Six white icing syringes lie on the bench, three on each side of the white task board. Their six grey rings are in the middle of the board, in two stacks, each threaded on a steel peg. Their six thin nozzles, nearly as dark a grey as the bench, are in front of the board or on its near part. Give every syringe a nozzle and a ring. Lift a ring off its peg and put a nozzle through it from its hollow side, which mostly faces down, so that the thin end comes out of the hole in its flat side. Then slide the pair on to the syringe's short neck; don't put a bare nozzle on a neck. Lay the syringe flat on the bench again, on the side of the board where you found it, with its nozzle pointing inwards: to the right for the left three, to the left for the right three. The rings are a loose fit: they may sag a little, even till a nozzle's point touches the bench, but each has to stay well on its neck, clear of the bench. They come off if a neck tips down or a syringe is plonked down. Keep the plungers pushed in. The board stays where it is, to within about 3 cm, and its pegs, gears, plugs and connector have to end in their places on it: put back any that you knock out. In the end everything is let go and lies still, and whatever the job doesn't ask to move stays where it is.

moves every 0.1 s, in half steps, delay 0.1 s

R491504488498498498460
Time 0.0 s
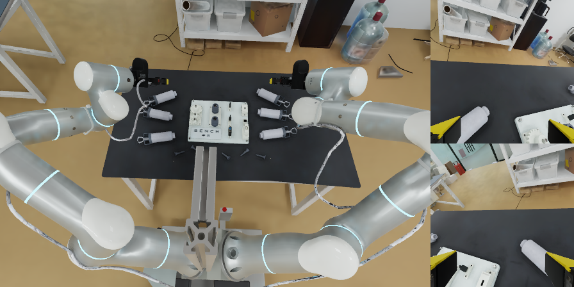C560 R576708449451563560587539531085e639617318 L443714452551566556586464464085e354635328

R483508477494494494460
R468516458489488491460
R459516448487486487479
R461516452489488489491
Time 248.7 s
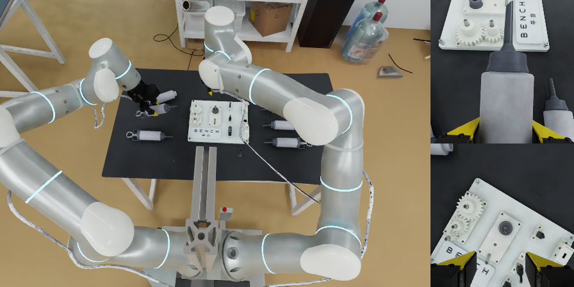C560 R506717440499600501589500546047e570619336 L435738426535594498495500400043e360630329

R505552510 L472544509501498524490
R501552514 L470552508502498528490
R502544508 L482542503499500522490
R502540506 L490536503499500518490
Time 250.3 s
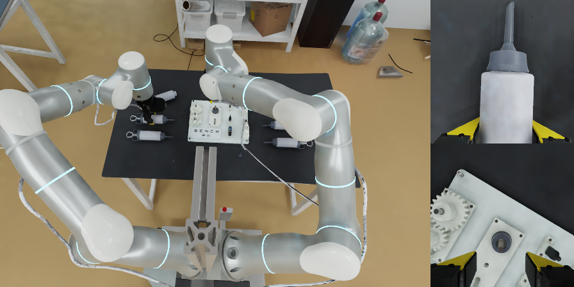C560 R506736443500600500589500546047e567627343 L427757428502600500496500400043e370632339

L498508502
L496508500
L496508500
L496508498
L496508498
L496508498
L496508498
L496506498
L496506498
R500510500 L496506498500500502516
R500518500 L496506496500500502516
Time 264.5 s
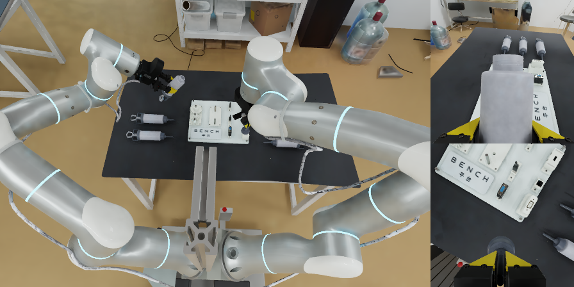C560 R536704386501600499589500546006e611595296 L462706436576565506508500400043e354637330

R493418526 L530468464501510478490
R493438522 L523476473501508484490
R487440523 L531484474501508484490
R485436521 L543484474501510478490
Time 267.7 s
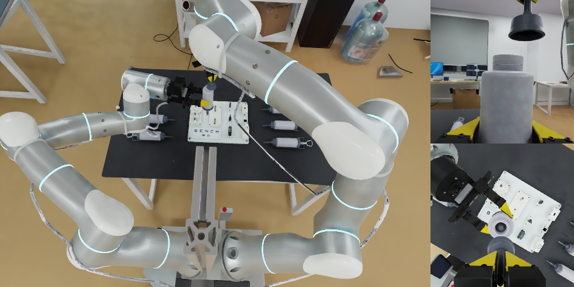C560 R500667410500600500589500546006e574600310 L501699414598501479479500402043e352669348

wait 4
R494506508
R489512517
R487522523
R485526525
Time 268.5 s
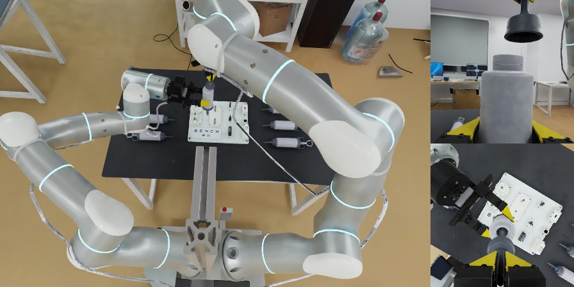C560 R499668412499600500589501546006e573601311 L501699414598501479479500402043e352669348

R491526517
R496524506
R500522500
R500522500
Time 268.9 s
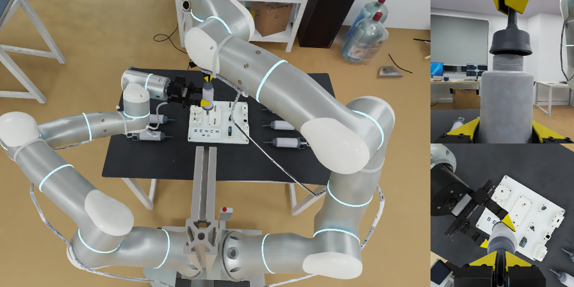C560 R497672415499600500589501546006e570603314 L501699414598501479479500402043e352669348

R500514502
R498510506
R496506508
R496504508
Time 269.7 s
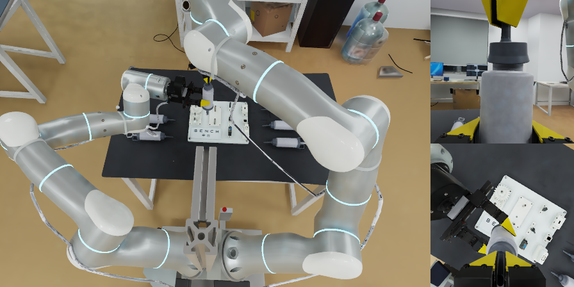C560 R496675417499600500589501546006e569604315 L501698415598501479479500402043e352669348

R502500494500500500514
R502500496500500500514
R502500498500500500511
hold
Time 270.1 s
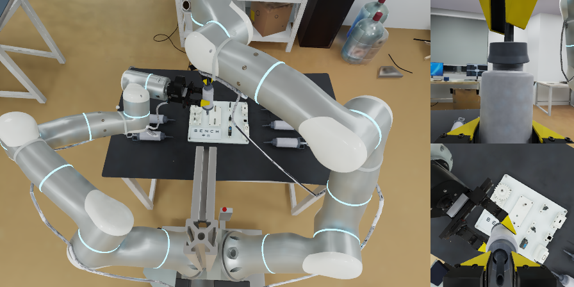C560 R497676416499600500589501546018e570603315 L501698415598501479479500402043e352669348

hold
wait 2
R500504500
R500508500
R500512500
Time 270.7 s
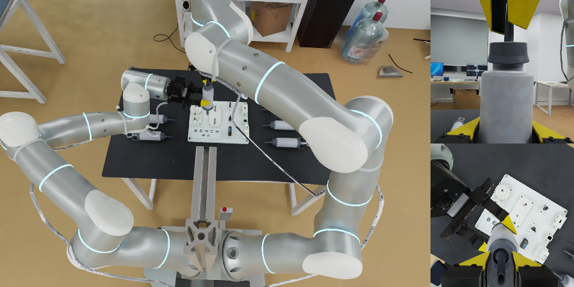C560 R497676416499600500589501546019e570603314 L501698415598501479479500402043e352669348

R502514500
R502512500
R502512500
R502512500
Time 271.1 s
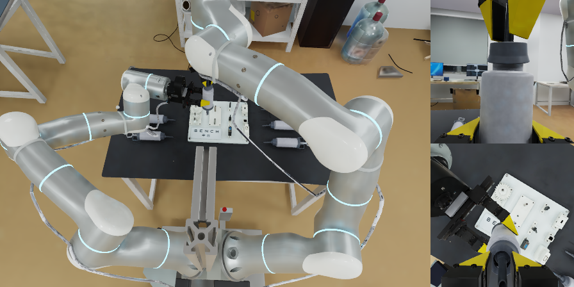C560 R496678415499600500588501547019e570603314 L501698415598501479479500402043e352669348

R502512500
R504512500
R502512502
R504508502
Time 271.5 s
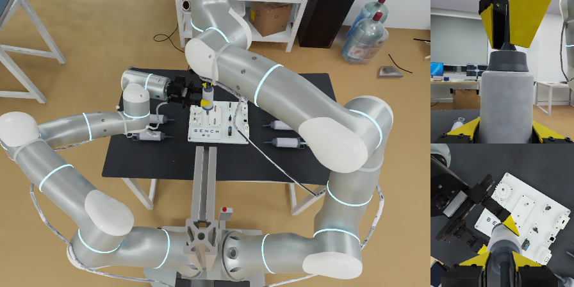C560 R496680415499600500588501547019e570603314 L501698415598501479479500402043e352669348

R504504502
R504504502
R502502504
R502502504
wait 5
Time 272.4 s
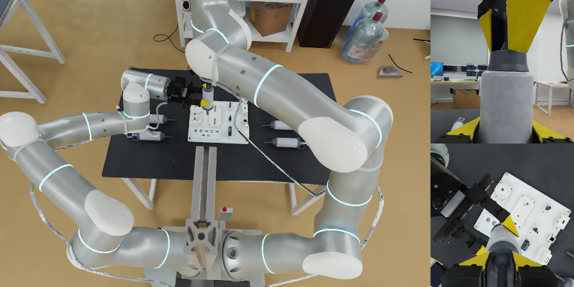C560 R497680416499600500589501546019e570603315 L501698415598501479479500402043e352669348

R502484500
R500468500
R495442512
R491428523
R487438525
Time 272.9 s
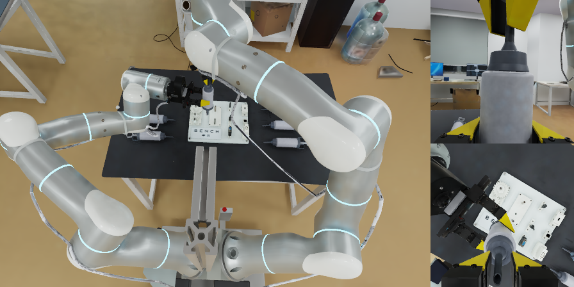C560 R498674416501600499589500546019e570604315 L501698415598501479479500402043e352669348

R512456529 L488504505500500504490
R536468532 L477508511501498510490
R557492525500500500531 L461516522503496518490
R569512516502500502531 L451520525505496522490
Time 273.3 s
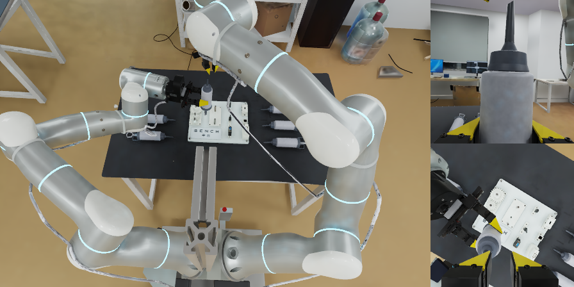C560 R501666421500600500588500547025e570605317 L498699415598505479479500402043e352667347

R574528504500500500518 L445520529505496524490
R552522495 L463512522503496514490
R544524496 L461512524505496514490
R552532495 L455520520503496520490
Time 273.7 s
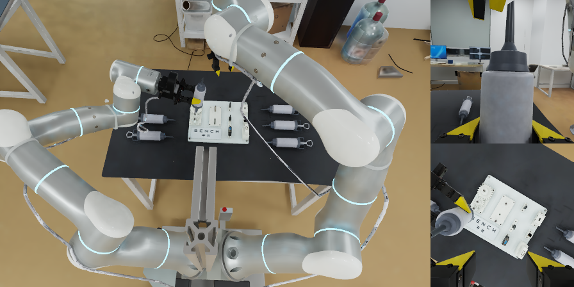C560 R513670423500600500589500546049e578603316 L491702419596518481480500402043e351659343

R568540492 L442520531505494526490
R550530491 L457514524505496518490
R548530491 L457512524503496516490
R554534495 L451520523503496520490
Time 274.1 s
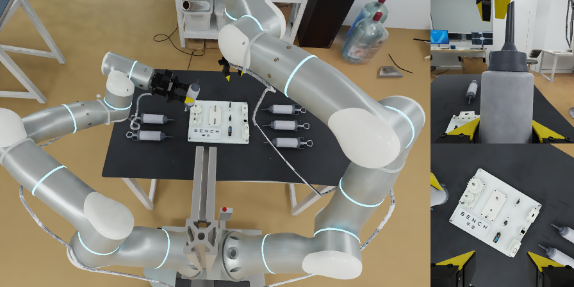C560 R523676423500600500589500546049e585601314 L482706422593532483482500402043e351653340

R566540492 L442520531505494524490
R550530493 L455512524503496518490
R550532493 L457512524503496518490
R556536495 L451518525503496522490
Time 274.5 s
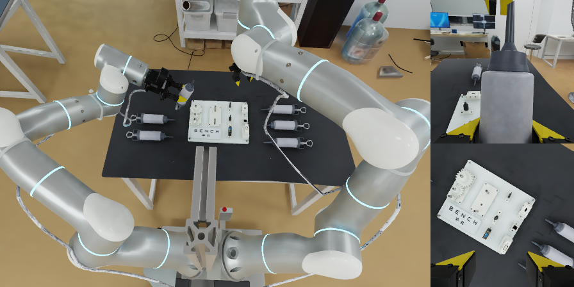C560 R533682423500600500588500547049e592600313 L474709426588544486484500401043e352649338

R568544492 L441518529505496524490
R550532493 L457510524503496516490
R550532493 L459514524503494516490
R554534495 L453522525503496522490
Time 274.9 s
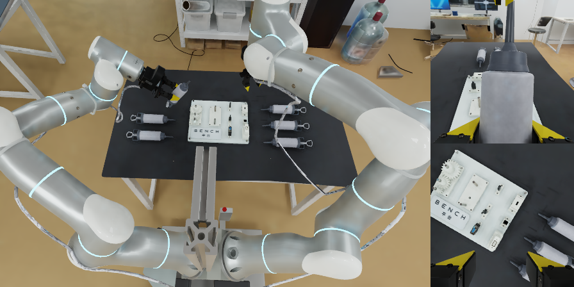C560 R543689422500600500589500547049e599600312 L465712430582556488486500401043e353645336

R568544492 L445524527503496524490
R550534493 L459512526503496516490
R548532493 L465520524503496516490
R554534495 L461532526503496522490
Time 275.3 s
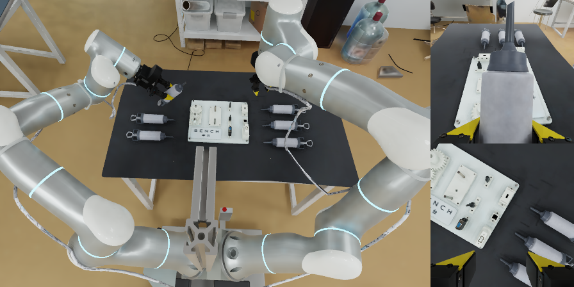C560 R553695422500600500589500547049e605600311 L457716434573567491488500401043e354643336

R566542492 L459536528501496524490
R550534493 L471524522501498516490
R548532493 L473526523503498516490
R554534495 L467538526501496522490
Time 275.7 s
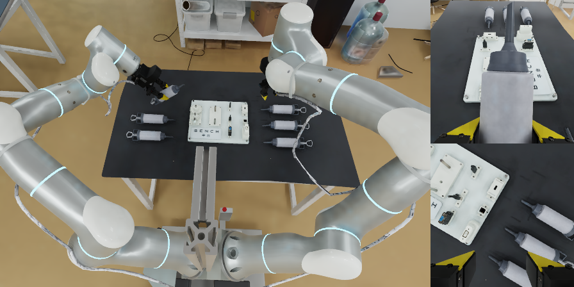C560 R563702421500600500588500547049e610601311 L450722439563577494490500401043e357642337

R566542492 L463542528501496524490
R550534493 L475528521501498516490
R550534493 L473530523501496516490
R554536495 L464542530501496524490
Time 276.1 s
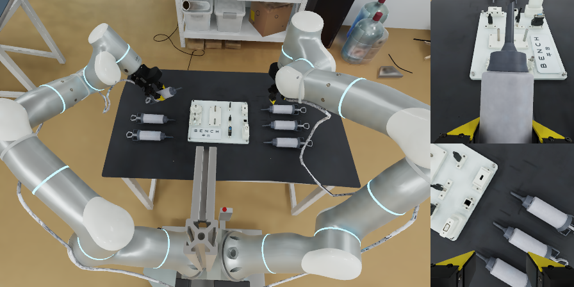C560 R573708421500600500588500547049e616602310 L444729443552585496492500400043e360642340

R562540493 L462546530501496526490
R552534493 L462546532501496526490
R538526494 L458552532502496530490
R524516497 L467542528501498524490
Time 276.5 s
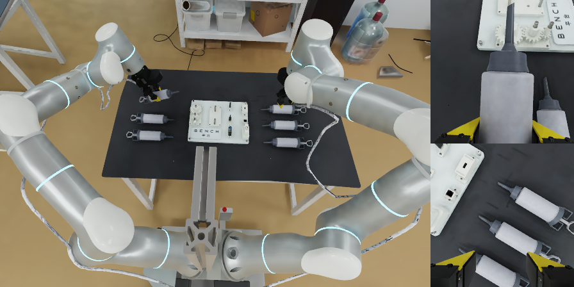C560 R583714421500600500589500547049e620603310 L436738449535594498495500400043e364642344

R510508495 L475546521501500524490
R502502498 L473552517502498528490
L482542509499498522490
L492536502499500518490
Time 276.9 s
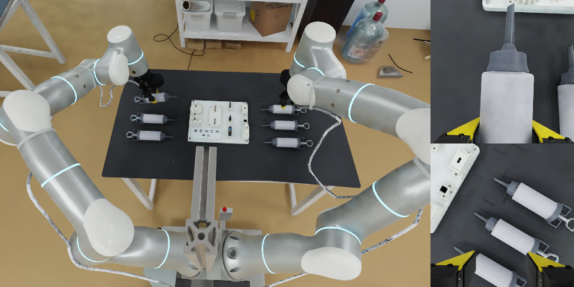C560 R586716420500600500589500546049e622603310 L430747452517598499496500400043e370643348

L490534505501500516490
L494534500501500514490
L496526500499500510490
L498522500498500508490
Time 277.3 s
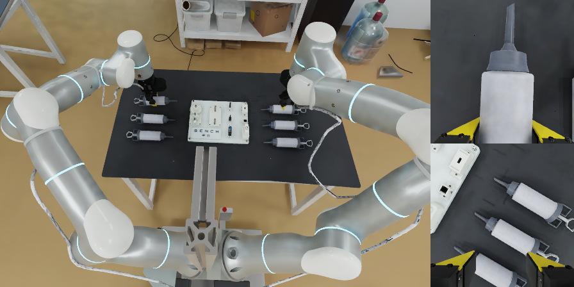C560 R586716420500600500589500546049e622603310 L429753453507600500496500400043e373643351

L496518502500500506490
L498518500500500506490
L496516500
L500512500
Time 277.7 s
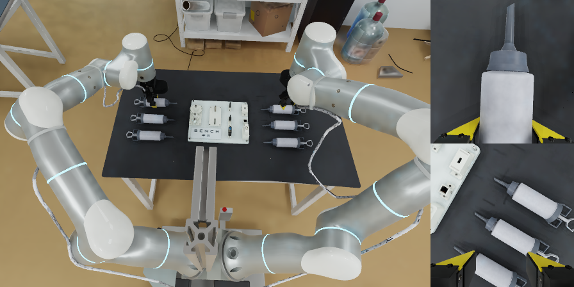C560 R586716420500600500589500547049e622603310 L428756453503600500496500400043e375644352

L498512500500500504490
L496514500
L500512500
L500510500
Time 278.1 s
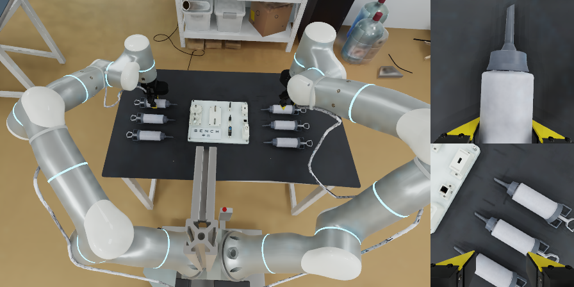C560 R586716420500600500589500547049e622603310 L428757453501600500496500400043e376644353

L498510498
L498510498
L498510496
L498510496
L498510496
L498510496
L496508496
L496508496
L498508496
L498508496498500502516
L498508496498500502516
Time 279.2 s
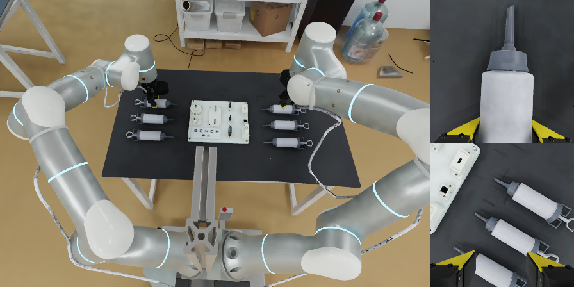C560 R586716420500600500589500547049e622603310 L428757453501600500496500400045e376644353

L498508496498500500511
hold
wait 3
L500488502
L500476502
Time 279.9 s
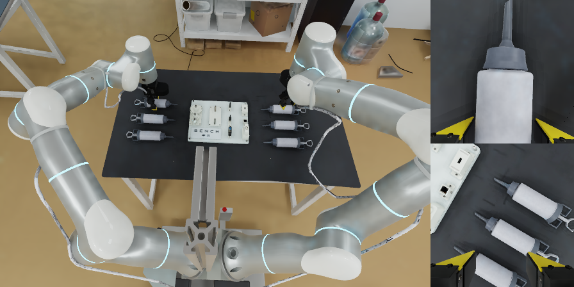C560 R586716420500600500589500547049e622603310 L428759453501600499496499400058e376644353

L500448504
L504426504
L512404505
L518394503
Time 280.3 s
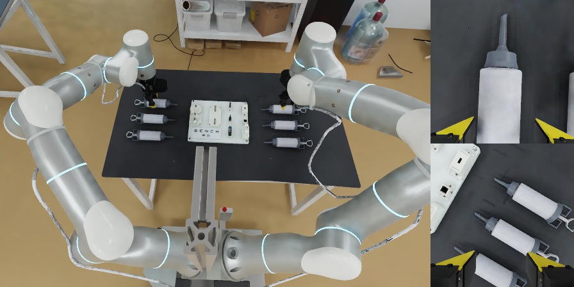C560 R586716420500600500588500547049e622603310 L428750452501600498496498400058e377641351

L528388500
L534384498
L536390498
L534398498
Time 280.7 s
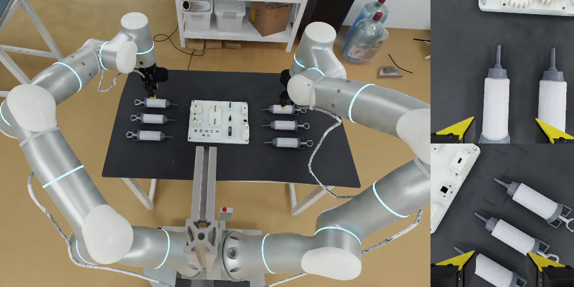C560 R586716420500600500588500547049e622603310 L432731450501600498496498400058e378633346

L524424499
L516446501
L508472502
L504488502
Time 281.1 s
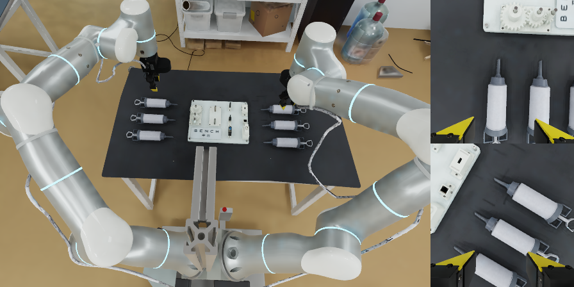C560 R586716420500600500588500547049e622603310 L436718450501600499496499400058e380629344

L502496500
L502496500
hold
hold
hold
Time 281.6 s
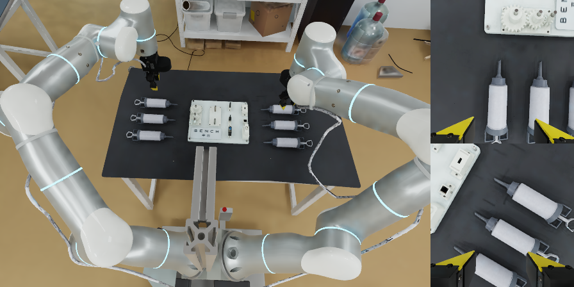C560 R586716420500600500588500547049e622603310 L437717450501600499496499400058e380629343

hold
hold
hold
hold
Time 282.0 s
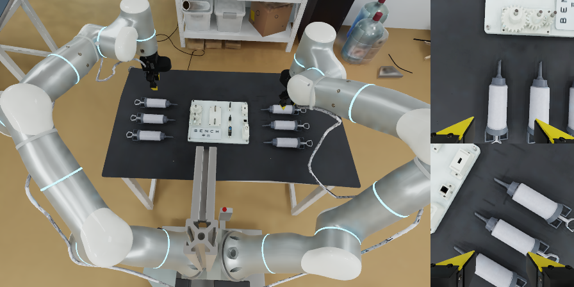C560 R586716420500600500588500547049e622603310 L437717450501600499496499400058e380629343

hold
hold
hold
hold
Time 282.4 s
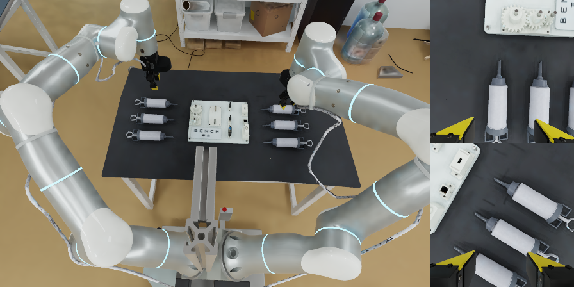C560 R586716420500600500588500547049e622603310 L437717450501600499496499400058e380629343

hold
hold
hold
hold
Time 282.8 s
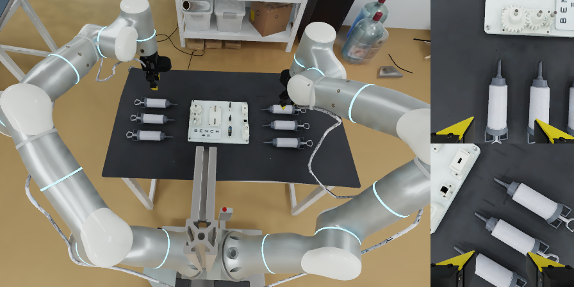C560 R586716420500600500588500547049e622603310 L437717450501600499496499400058e380629343

done
